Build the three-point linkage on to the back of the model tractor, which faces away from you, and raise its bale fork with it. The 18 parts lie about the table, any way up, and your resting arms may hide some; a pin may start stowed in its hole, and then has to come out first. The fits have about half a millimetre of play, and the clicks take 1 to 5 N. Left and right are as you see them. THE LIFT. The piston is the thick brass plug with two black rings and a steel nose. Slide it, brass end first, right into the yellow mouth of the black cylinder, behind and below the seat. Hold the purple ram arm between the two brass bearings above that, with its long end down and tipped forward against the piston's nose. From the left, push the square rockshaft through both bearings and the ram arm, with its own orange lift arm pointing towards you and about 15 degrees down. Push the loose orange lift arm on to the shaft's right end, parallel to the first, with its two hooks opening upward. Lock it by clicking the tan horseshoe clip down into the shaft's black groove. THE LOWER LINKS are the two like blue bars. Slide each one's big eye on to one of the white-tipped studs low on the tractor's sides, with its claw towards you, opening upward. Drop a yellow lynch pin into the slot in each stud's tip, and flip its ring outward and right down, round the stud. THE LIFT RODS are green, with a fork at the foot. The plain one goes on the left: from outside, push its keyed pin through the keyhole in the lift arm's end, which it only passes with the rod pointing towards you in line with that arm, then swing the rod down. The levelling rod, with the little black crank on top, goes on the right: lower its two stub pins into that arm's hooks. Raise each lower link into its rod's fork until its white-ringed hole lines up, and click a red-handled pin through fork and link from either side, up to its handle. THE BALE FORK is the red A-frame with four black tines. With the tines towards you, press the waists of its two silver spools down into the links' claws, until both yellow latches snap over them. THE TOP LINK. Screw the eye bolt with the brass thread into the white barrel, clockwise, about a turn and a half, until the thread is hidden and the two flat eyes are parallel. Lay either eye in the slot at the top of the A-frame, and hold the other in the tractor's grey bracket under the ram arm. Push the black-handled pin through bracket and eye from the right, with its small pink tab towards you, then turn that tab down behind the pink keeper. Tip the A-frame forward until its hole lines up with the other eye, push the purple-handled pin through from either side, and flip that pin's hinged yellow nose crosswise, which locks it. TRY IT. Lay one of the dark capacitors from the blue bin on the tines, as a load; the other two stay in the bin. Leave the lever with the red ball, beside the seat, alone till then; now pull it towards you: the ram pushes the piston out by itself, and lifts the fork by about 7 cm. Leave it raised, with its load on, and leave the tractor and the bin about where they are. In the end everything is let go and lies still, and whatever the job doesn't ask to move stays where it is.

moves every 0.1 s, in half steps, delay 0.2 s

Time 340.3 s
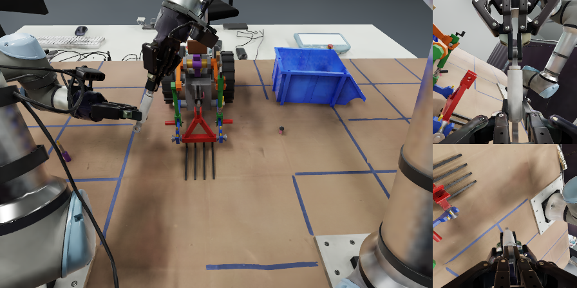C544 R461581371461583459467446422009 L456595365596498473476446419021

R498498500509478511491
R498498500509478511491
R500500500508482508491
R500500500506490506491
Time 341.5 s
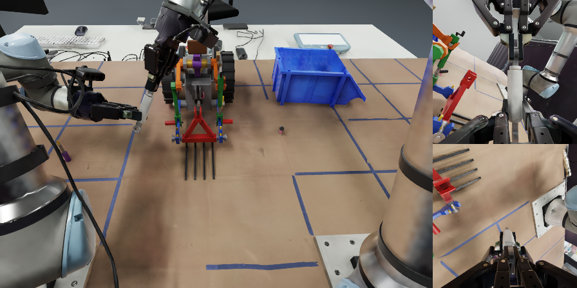C544 R461581371461583459477448417009 L456595365596498473476446419021

R500498502498502500516
R500500502500500500516
R500500502500500498515
hold
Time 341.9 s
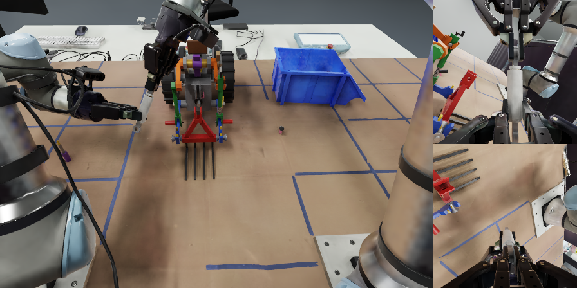C544 R461580371460582459477448418018 L456595365596498473476446419021

hold
R500504500
R500504498
hold
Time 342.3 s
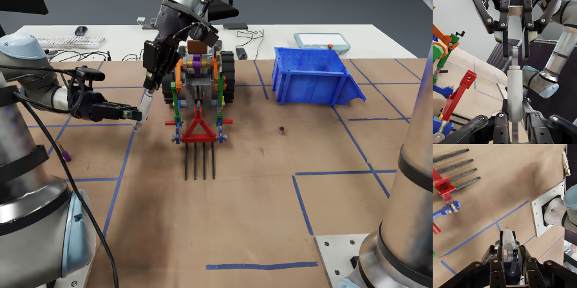C544 R461580371461582459476448418025 L456595365596498473476446419021

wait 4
R502494502
R506488506
R517476513504498502500
R531466522508496502500
R560466531524486501500
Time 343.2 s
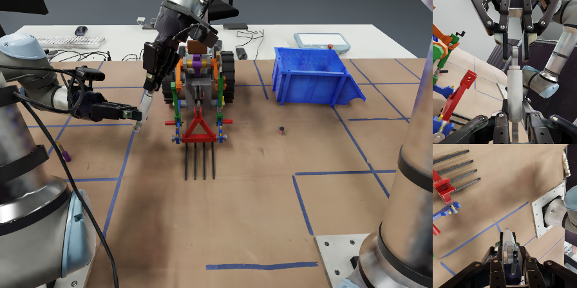C544 R461580371462583459477448418025 L456595365596498473476446419021

R588470537536476500500
R624492540558458497500
R650514542574444494500
R670542541587432486500
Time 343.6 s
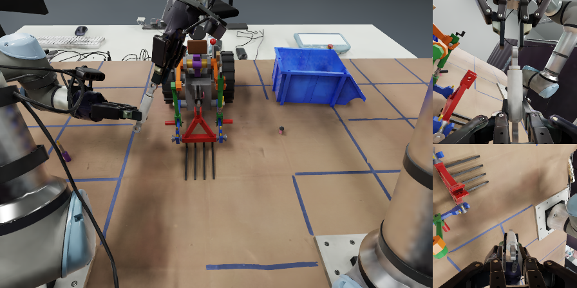C544 R467577374463585464481455413025 L456595365596498473476446419021

R682562539593422481500
R684584536596416473500
R687598534594412465500
R685608532590410457500
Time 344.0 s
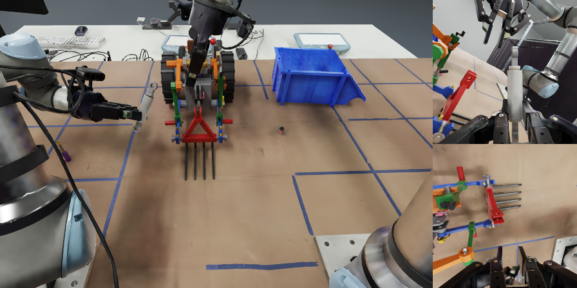C544 R486582379474595486506487401025 L456595365596498473476446419021

R685614530589410449500
R683618529583410438500
R683618527580412430500
R683616525574416422500
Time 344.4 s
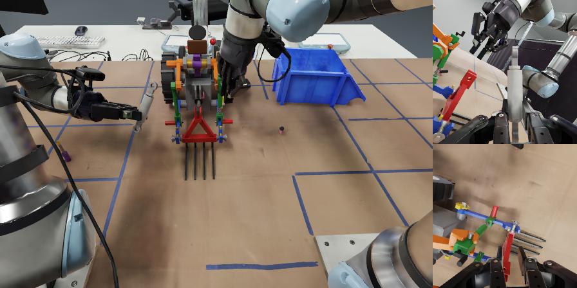C544 R508595383489598517543521412025 L456595365596498473476446419021

R683614523569420413500
R669606521560428415500
R657596516552438417500
R628576511542452430500
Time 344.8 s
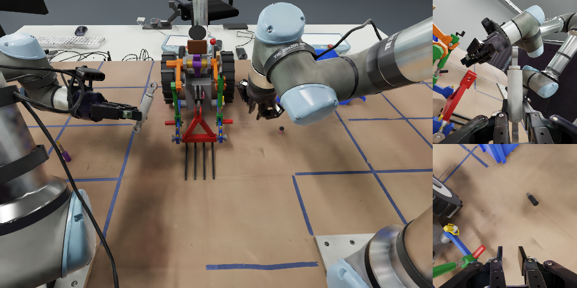C544 R532612387508586551581524447025 L456595365596498473476446419021

R602558507531464444500
R568536502520478461500
R542520500511486477500
R524510501507494486500
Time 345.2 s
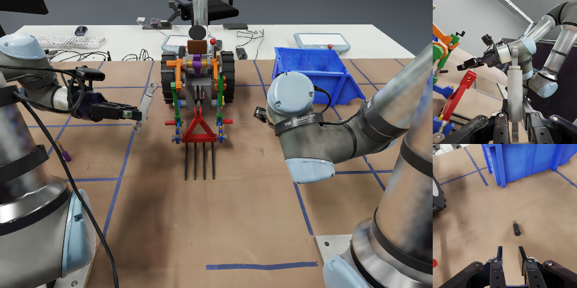C544 R545621389517573566594509466025 L456595365596498473476446419021

R512504501502498494500
R508502502
R504500502
hold
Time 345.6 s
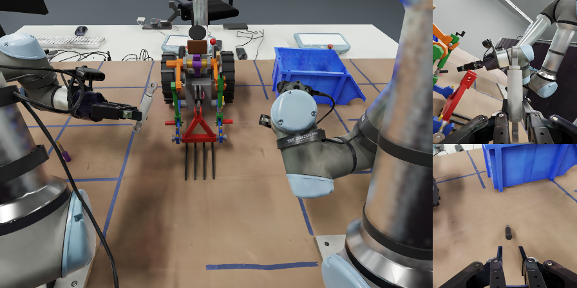C544 R549623389520569569595502470025 L456595365596498473476446419021

hold
hold
hold
hold
hold
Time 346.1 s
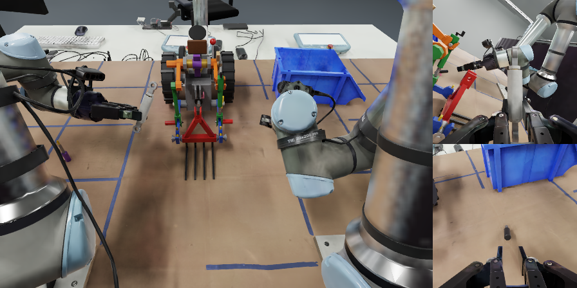C544 R550623389520570569595502470025 L456595365596498473476446419021

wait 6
R502508506
R503516514500498500500
R508530530
R514544545500496498500
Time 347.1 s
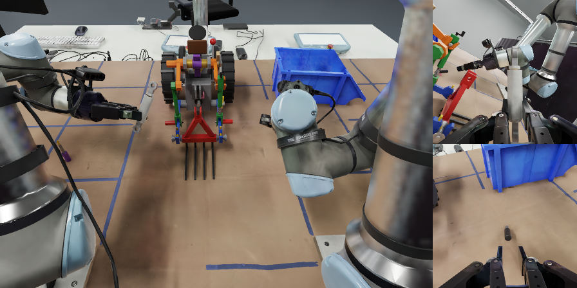C544 R549623389520569569595503470025 L456595365596498473476446419021

R516550549
R515552551
R516548547
R514544543
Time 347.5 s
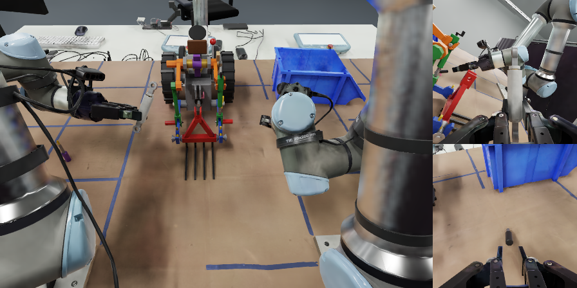C544 R550627394520569569596502471025 L456595365596498473476446419021

R512536535
R509530526
R507520516
R505514510
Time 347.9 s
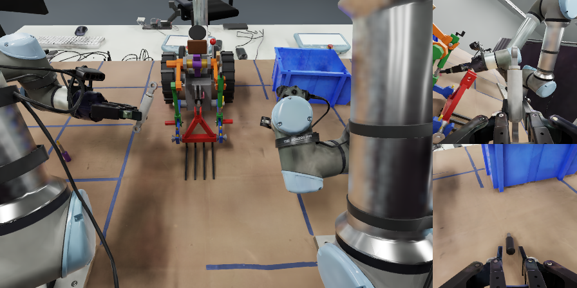C544 R552632399519569570596502471025 L456595365596498473476446419021

R504508504500500500475
R502504500500500500475
R502502500500500500475
hold
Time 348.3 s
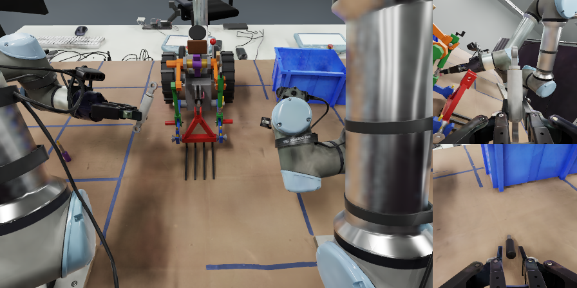C544 R552633401519569570596502471025 L456595365596498473476446419021

R502504498498500500482
R502504498498500500487
R502504498498500500487
R502504498498500500487
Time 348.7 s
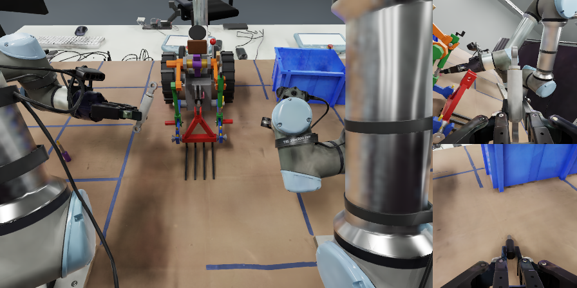C544 R552633401519569570596502471014 L456595365596498473476446419021

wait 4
R500494498 L504500502498500508490
R500488498 L510498507495498514490
R498468498 L523498515490492534490
R498450500500498502490 L535496522483486549490
R488434503499492512490 L548496531479476567490
R478424505499486522490 L558494537472468583490
R461424510496478538490 L564492543469460591490
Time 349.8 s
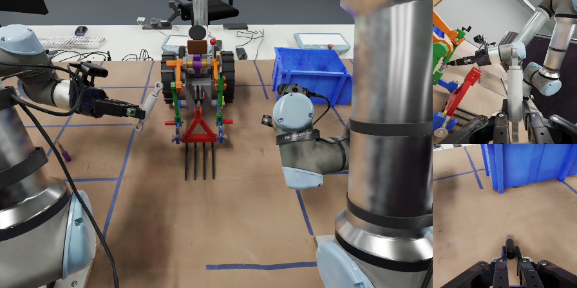C544 R552630400519570569596502472014 L458595367596508475484441421021

R445426513493468552490 L568490548469452595490
R431432518489462564490 L572488550471444597490
R423436520486456571490 L575486554471436601490
R417438520484452577490 L579486556475426603490
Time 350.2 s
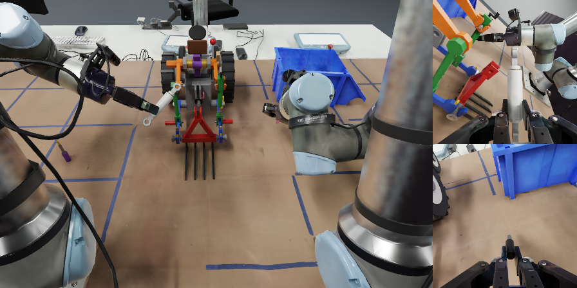C544 R548622402503572569597515480014 L464595371591538483515432428021

R415438520484450581490 L583484560476418607490
R413436522482448581490 L585482564482408609490
R413434522480448583490 L586482571486398611490
R415432524478448581490 L584486578494388612490
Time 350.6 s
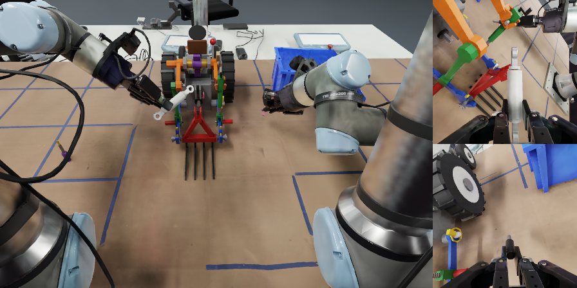C544 R537615404463572559588548498014 L472596375573568493552437442021

R415432524476448581490 L582488586504382610490
R417438522474448581490 L575494590513382605490
R417442522472448579490 L567502590519386597490
R417454520472448577490 L558502579524402581490
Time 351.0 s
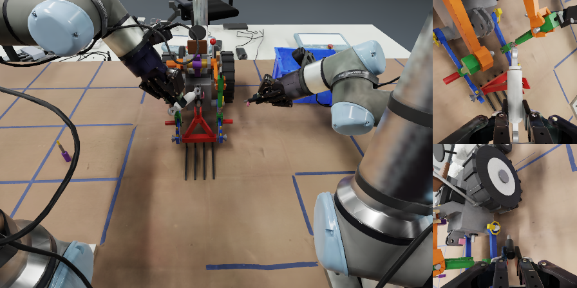C544 R526608407429558539566574510014 L478597380543590506586462466021

R417464520470448575490 L547502564525420563490
R423480518473452567490 L534498546520446541490
R433488515477460555490 L521498527513468523490
R437498511479462551490 L511498515507484512490
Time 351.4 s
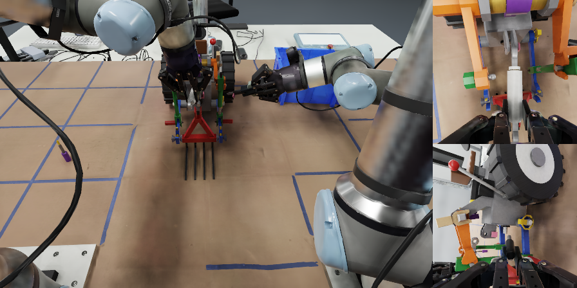C544 R517603408410539518542590511014 L484598388509597521600492497021

R443500509482466543490 L506500506504492506490
R442502507482466543490 L504500502
R440504505480464545490
R444504505482466539490
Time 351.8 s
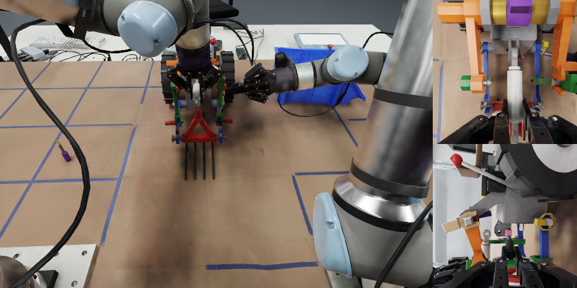C544 R510603410402521501521597508014 L485597390499597525600499507021

R450502503482470535490
R462500502487476527490
R474498501491484520490
R484498499495490512490
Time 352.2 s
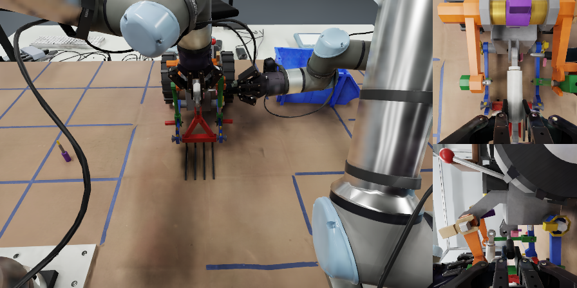C544 R505604410401507487506600504014 L486597391499597526600500507021

R492498500498496506490
R494500500
hold
hold
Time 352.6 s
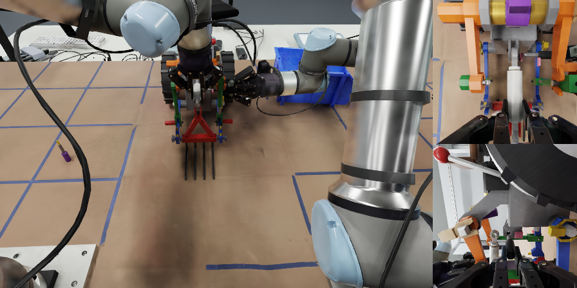C544 R502604411402500482500600501014 L486597390499597526600500507021

hold
hold
hold
hold
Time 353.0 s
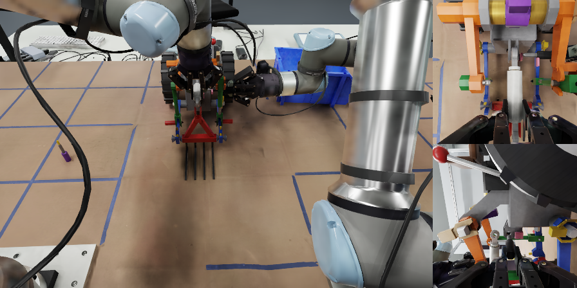C544 R502604410402499482499600501014 L486597390499597525600499507021

L500502502
L500504502502500498490
L500504504
L500504504
L500506504502500496490
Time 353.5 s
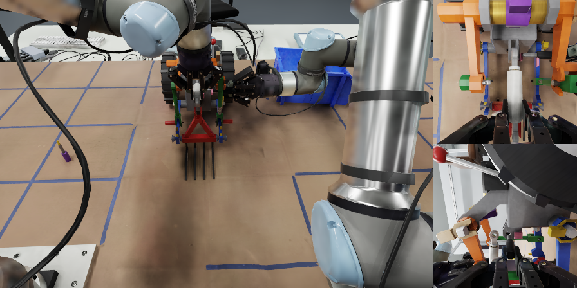C544 R502604410402500482499600500014 L486598391499597526600499507021

L502506504
L502508502504500496490
L502508502
L502508502
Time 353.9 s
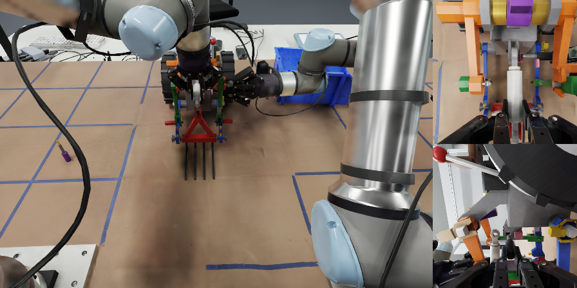C544 R502604410402500482499600501014 L486598391500596527600498507021

L500508502
L500506502
L500508502
L500508502
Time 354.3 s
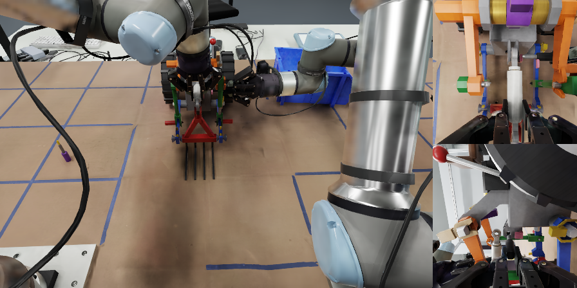C544 R502604410402500482499600501014 L486599391501596528600497507021

L500508502
L500508502
L500510502
L500508500
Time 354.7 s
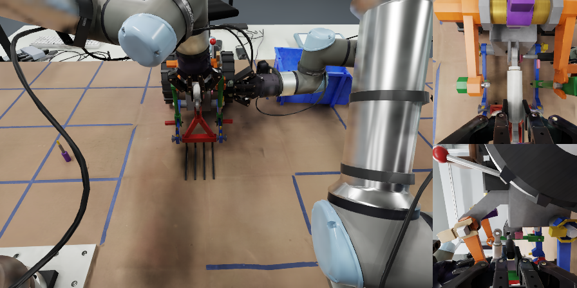C544 R502604410402500482499600501014 L486599391501596528600497507021

L500508500
L500508500
L500506500
L500506502
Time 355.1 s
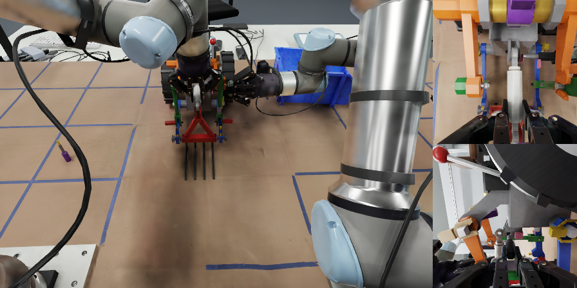C544 R502604411402500482499600501014 L486601392501596528600497507021

L500506502
L500506502
L500508500
L500508500
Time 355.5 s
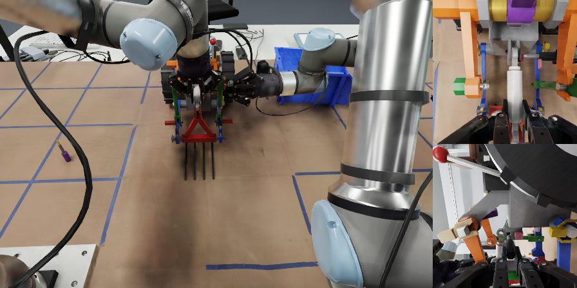C544 R502604411402500482499600501014 L486601392501596528600497507021

L500508500
L500508500
L500508502
L500508502
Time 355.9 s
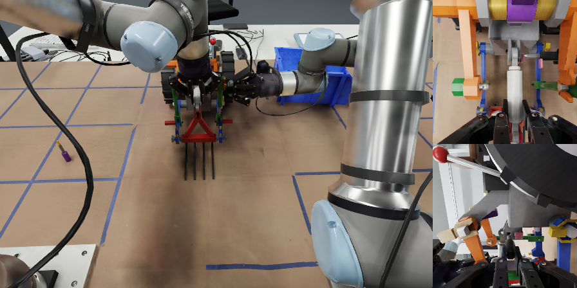C544 R502604411402500482499600501014 L486602392501596528600497507021

L500506502
L500506500
L500506500
L500506500
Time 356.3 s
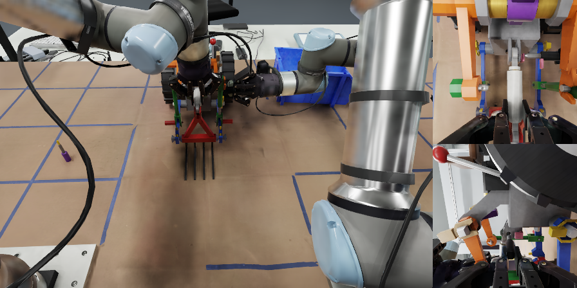C544 R502604411402500482499600501014 L486603392501596528600497507021

L500506500
L500506500
L500506502
L500506502
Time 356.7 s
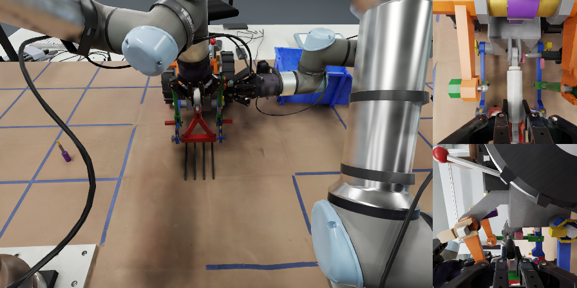C544 R502604411402500482499600501014 L486604392501596528600497507021

L500504500
hold
hold
hold
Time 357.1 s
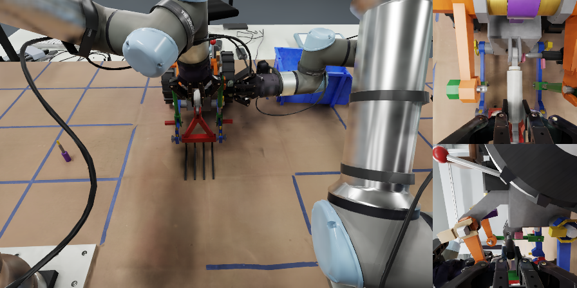C544 R502604411402500482499600501014 L486605392501596528600497507021

hold
hold
L502500500498502502490
hold
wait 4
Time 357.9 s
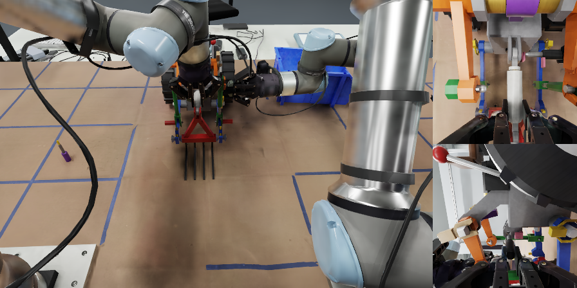C544 R502604411402500482499600501014 L486605392501596527600497506021

hold
hold
hold
hold
hold
L498498500
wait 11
R498498500
hold
R496498500498498500490
R494498500
R492498502
R492498502
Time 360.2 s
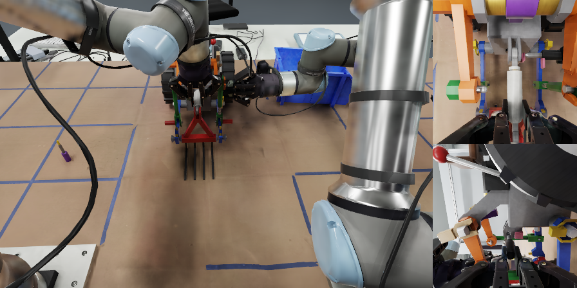C544 R502604410402499482499600500014 L486605392501596527600498506021

R492500500
R492500500
R492500500
R492500500
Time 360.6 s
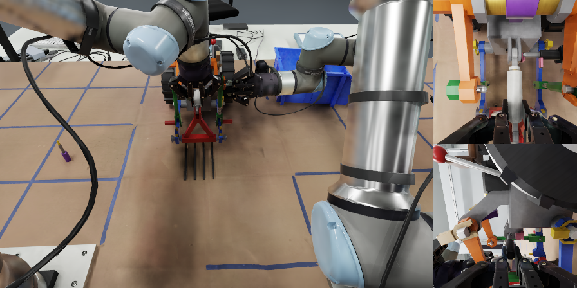C544 R501603410402499481499600500014 L486605392501596527600498506021

R490500501
R492500502
R490500501
R492500500
